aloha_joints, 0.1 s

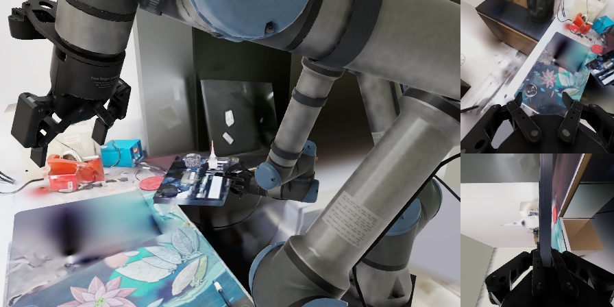R joints -103 -114 -136 -110 -117 -91, 529 -335 97, 97 24 1, 1 0 -100, 17. L joints -44 -54 -111 -84 71 40, 376 265 420, 47 0 -88, 1 -100 0, 88. Camera -49 529 596, 49 -79 -37, -85 -52 0
[-0.775, -0.944, -1.935, -1.468, 1.231, 0.705, 1.00, -1.803, -1.982, -2.367, -1.916, -2.050, -1.580, 0.19]

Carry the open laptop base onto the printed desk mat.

[-0.775, -0.944, -1.935, -1.468, 1.231, 0.705, 1.00, -1.820, -2.015, -2.350, -1.900, -2.145, -1.577, 0.00]
